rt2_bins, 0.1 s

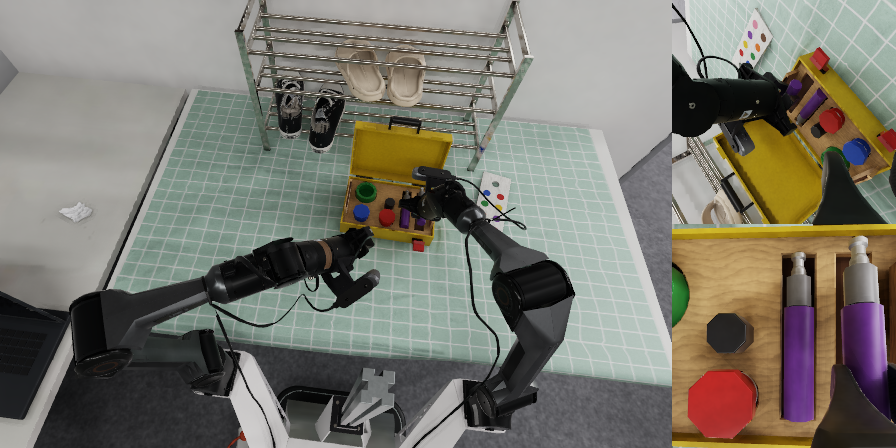R 423 -144 88, 40 2 -91, -3 -100 -4, 21. L 215 11 255, 53 -54 -66, -28 62 -73, 32. Camera -117 40 910, 50 3 -87, 11 -99 3

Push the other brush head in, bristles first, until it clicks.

0 128 128 126 126 129 128 255 128 128 128 128 128 128 174
